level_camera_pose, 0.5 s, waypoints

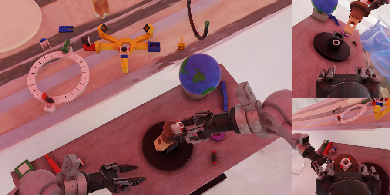R 75 805 309, -82 57 6, 38 47 79, 64. L -21 928 223, 82 49 28, 52 -47 -71, 53. Camera 882, 0 89 46, 100 0 0
R519701327418557506538547579064 L495732306582549528552453429053

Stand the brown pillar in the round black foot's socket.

R518702330445583506524509597023
